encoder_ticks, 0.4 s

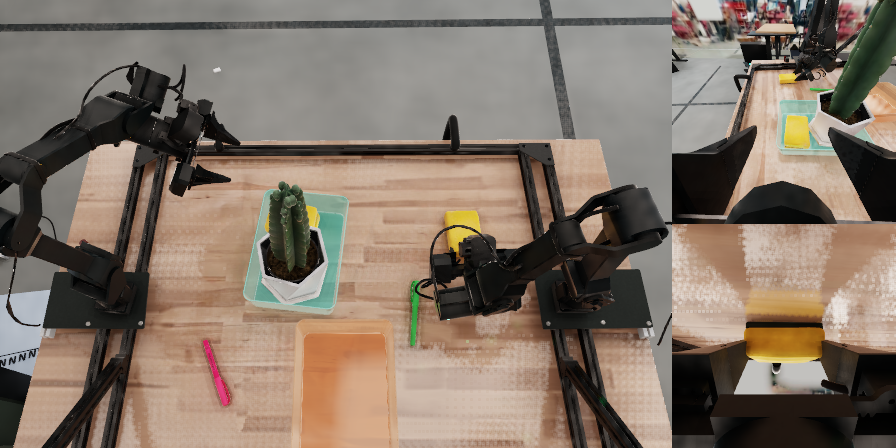R joints 9 100 27 -24 53 97, 111 -267 22, 80 4 -59, -7 100 -2, 61. L joints 75 80 54 -38 60 60, 214 214 215, -11 -88 -47, -99 12 0, 79. Camera -317 -10 1010, 45 2 -90, 1 -100 -2
2146,3183,2357,1779,2651,3153,61,2900,2962,2666,1617,2730,2733,79

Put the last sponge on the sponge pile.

2137,3051,2395,1644,2645,3108,48,2900,2962,2666,1617,2730,2733,80
